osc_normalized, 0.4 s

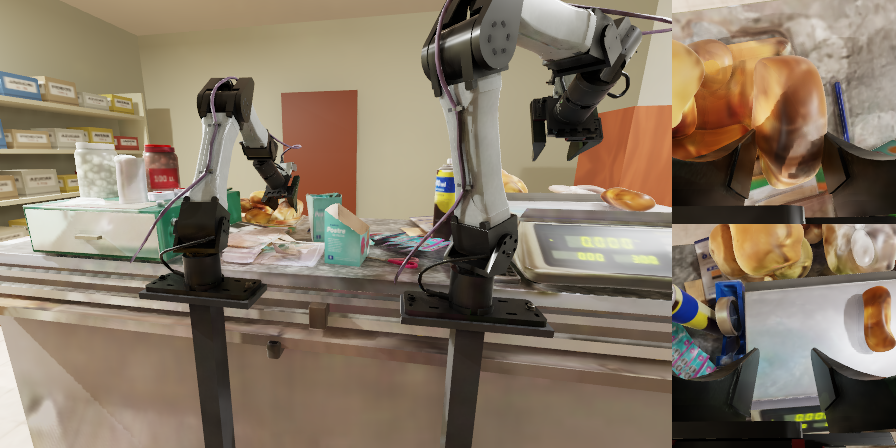R 281 -439 244, 86 -7 -50, -8 -100 0, 62. L 525 255 59, 64 -23 -73, -19 -97 14, 67. Camera -476 -106 243, 96 18 -22, 18 -98 0

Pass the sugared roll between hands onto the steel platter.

[0.158, 0.610, 0.076, -0.037, -0.057, 0.540, -0.42, -0.188, -0.252, 0.449, 0.249, -0.194, -0.482, -0.38]
